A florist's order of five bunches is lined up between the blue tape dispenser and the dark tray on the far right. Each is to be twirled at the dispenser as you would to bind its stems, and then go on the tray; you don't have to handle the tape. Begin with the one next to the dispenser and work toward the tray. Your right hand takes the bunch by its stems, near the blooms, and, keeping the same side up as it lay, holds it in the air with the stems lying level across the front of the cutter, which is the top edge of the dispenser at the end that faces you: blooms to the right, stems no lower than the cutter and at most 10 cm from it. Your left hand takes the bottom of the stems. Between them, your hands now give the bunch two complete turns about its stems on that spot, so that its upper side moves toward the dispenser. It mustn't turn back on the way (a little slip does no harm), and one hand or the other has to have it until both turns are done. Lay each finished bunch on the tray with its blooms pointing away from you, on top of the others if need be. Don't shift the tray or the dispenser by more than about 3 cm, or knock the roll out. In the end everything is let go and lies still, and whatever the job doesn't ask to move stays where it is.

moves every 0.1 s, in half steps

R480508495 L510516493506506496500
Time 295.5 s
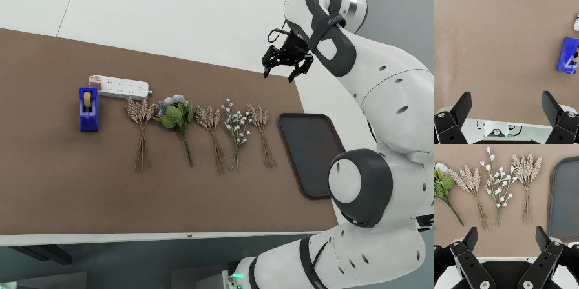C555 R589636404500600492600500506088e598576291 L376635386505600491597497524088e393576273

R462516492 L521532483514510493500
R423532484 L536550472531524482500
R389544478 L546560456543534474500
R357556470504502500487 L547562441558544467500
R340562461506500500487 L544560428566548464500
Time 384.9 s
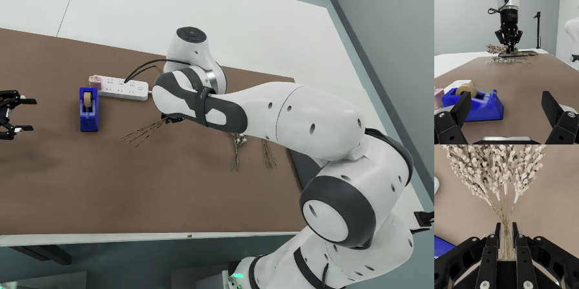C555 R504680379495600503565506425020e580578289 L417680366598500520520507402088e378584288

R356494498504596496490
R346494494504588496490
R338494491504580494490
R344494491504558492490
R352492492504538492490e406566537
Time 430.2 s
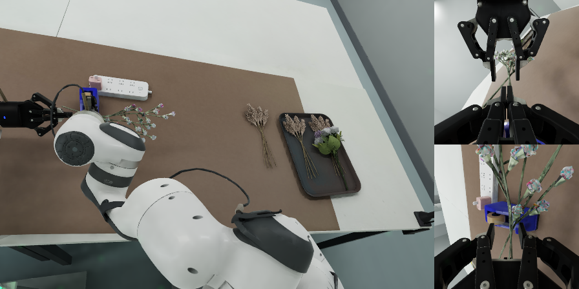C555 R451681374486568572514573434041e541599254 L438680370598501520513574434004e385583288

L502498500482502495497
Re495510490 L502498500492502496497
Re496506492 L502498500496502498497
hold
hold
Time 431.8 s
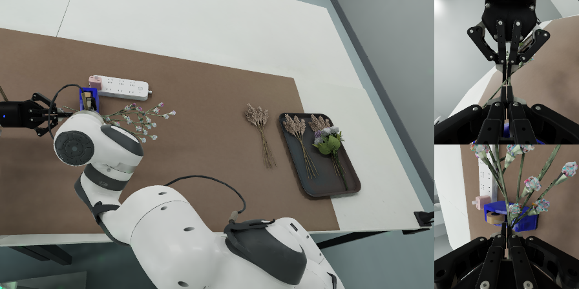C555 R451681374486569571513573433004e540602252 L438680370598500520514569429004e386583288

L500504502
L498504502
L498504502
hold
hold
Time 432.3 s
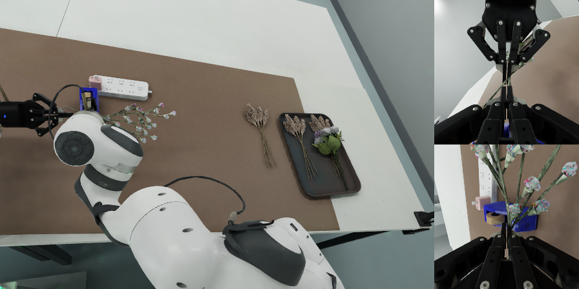C555 R451681374486568572513573433004e539602251 L438680370598500519514569429004e386583288

hold
L498502500502500500540
L498502500502500500540
L488502499502500502540
Re495510488 L480502495504500502540
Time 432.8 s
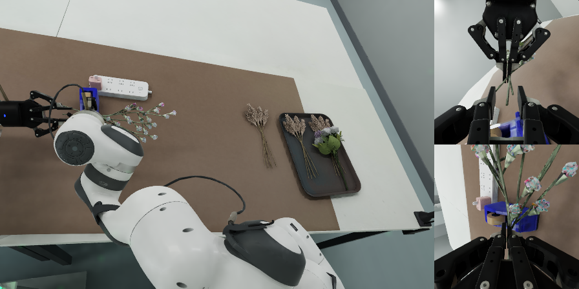C555 R452681374486568572513573433004e539602251 L437680371598499520515569429038e385583289

Re495512486 L467500488526500505531
L455500482549502511517
R500504498496500498496 L455500478587504519500
R502504500490500495496 L459498478615504524500
R502502500478500495496 L477498481635506527500
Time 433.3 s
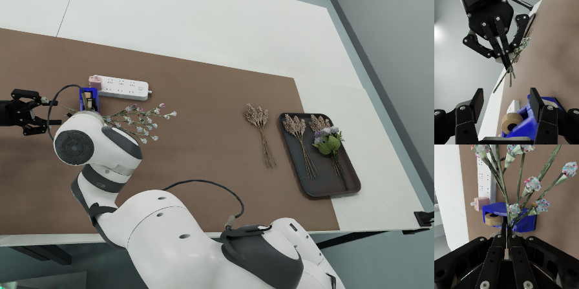C555 R452682374487569571514572432004e539603250 L430680370598500522509591460062e383584288

R496498500468500496496 L491498483641506528500
R490496497460498498496 L501498484645506530500
R484490495454498499496 L503498486647506530500
R482484495454496501496 L503496484647506530500
R480480493454496501496 L503496484647506530500
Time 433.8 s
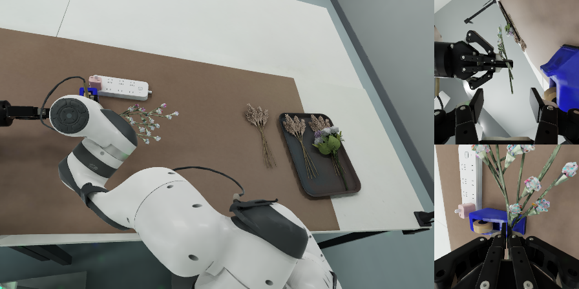C555 R454684374494583555517555419004e540599260 L429681370598500522487581558062e382584289

R480480491454496501496 L503496484646506532500
R482480491456498502496 L503496486646506532500
R482480493458498502496 L503496486648504532500
R482480495458498500496 L503496486648504532500
R484480495460498500496 L503496484648504532500
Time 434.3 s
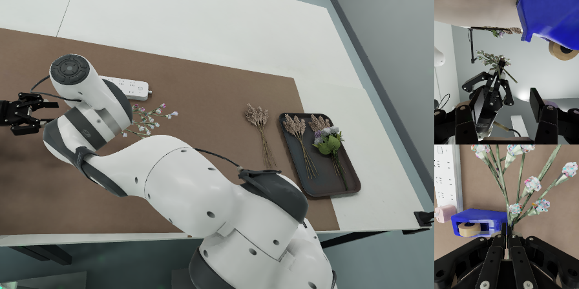C555 R454685372498595532518531407004e542598271 L429681370598499521478495598062e382584289

R484480497460498500496 L503496484644504532500
R484480503472498502496 L505496484605504524500
R484482507478498501496 L505496484605504524500
R483488509482500501496 L507496484615504526500
R483492509488500501496 L507496484633504529500
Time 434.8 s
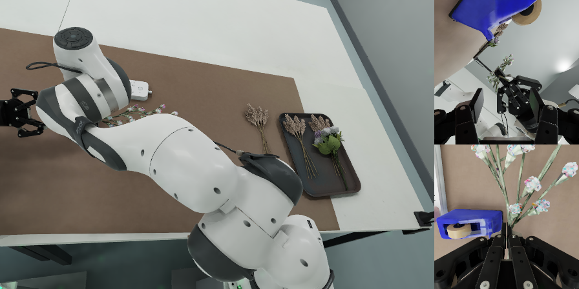C555 R454683371499599515519515403004e541599279 L428680370598499521484430570062e382584289

R483492513494500502496 L505498484640504532500
R485492513 L505498484644504532500
R487490511 L505498484644502532500
R487488509 L505498484646502532500
R491488510 L507498484646502532500
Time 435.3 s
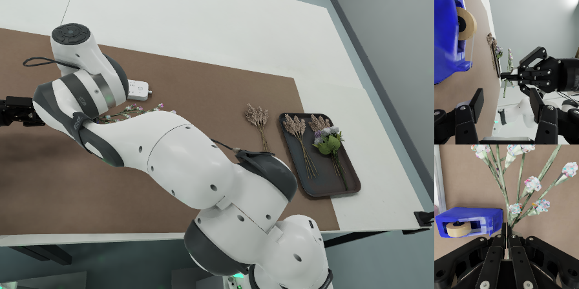C555 R452683372499599513519513403004e540601281 L428680370598499521504403475062e382584289

R496492508 L515498487642502532500
R498496504 L515498487605502524500
L523500489605502524500
L536500492617502524500
L550500497635500529500
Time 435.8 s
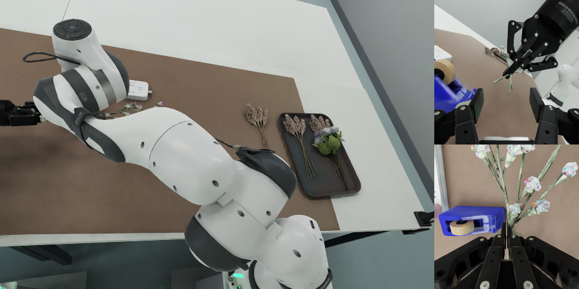C555 R452682372498599512519512403004e540601283 L431680370598499519516452414062e383584289

L552500501621498525500
L550500503605498522500
L536502498567498516500
L524502495538498510500
L514502495516498505500
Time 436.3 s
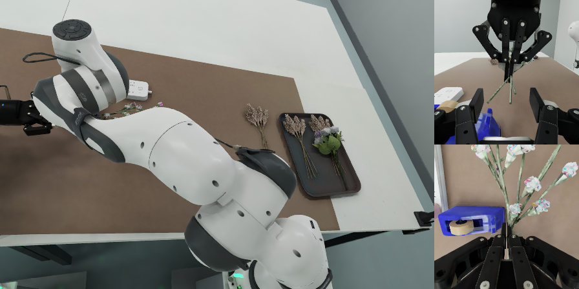C555 R452682372498599512519512403004e540601283 L436680371598499518518503402062e384584289

L512500495508496502500
L512500495506496502500
L512500495
L512502493
L508500492
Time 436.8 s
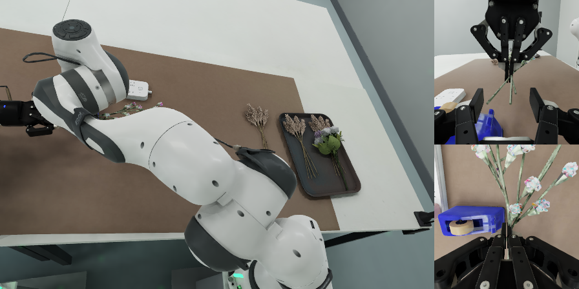C555 R452682372498599512519512403004e540601283 L437681371598499519519506402062e384584289

L504496492500500502460
L500494494500500502460
L498492496502500502460
L498492498502500502460
L498494498500500502473
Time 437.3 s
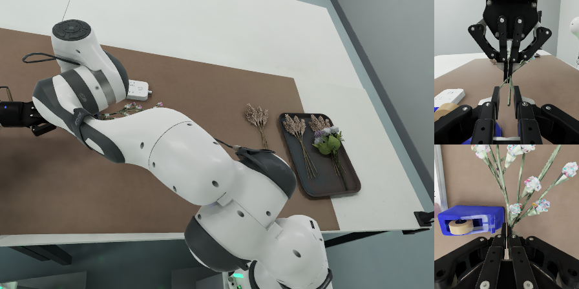C555 R452682372498599512519512403004e540601283 L438680370598499519519507402015e385584289

L500496498500500500479
L500498498500500500492
hold
hold
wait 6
R502500502500500500537
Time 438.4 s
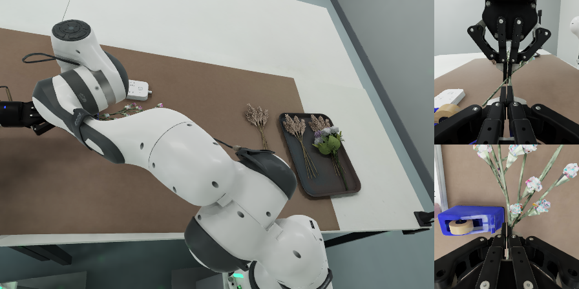C555 R452682372498599512519512403004e540601283 L438680370598500519519507402004e385583288

R502500502500500500537
R502500502500500500537 L498500500474500495497
R498500500500500500525 L498500500451500489497
R494498498504498502513 L498500500409500481497
R492496498506498502500 L498498500381500475497
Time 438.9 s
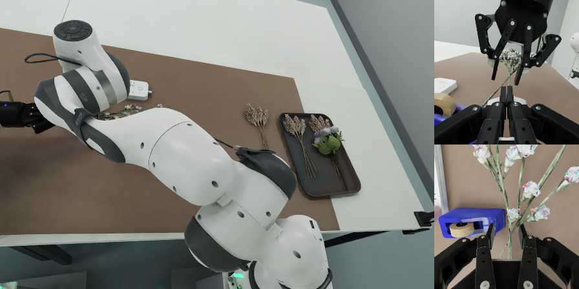C555 R453683373499599512519512403041e540601283 L438680370598500519519487403004e385583288

R494496498514498505500 L498498502363500472497
R498496500520500505500 L498500502355500472497
R504496498526500505500 L498500500351500472497
R508494494528500504500 L498500500349500472497
R511492491528500506500 L498500500349500472497
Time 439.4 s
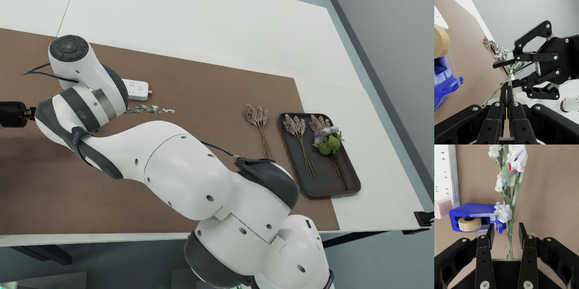C555 R450683374495596527519527406041e540600276 L438680370598499519507409460004e385583288

R513492489528500506500 L498500500353500472497
R515492491520502505500 L498502500391500480497
R515492491520502505500 L500502500391502480497
R512490495522500505500 L500502500379502477497
R510488497526500507500 L500502498363502474497
